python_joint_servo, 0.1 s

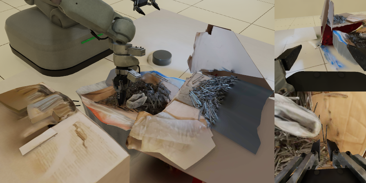R joints 16 56 -88 82 130 -33 57, 530 -268 198, 22 -32 -92, 17 -92 36, 17. L joints 127 -78 -36 -133 -8 -6 5, 301 211 381, 95 -15 -27, -17 -99 -3, 101. Camera 1093 -807 906, -51 58 -64, 75 67 1
right.servo_j([0.283, 0.977, -1.537, 1.426, 2.270, -0.573, 0.994])
right.gripper.move(0.017)
left.servo_j([2.223, -1.357, -0.637, -2.325, -0.147, -0.113, 0.079])
left.gripper.move(0.101)

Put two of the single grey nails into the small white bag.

right.servo_j([0.272, 0.990, -1.554, 1.388, 2.252, -0.566, 0.965])
right.gripper.move(0.018)
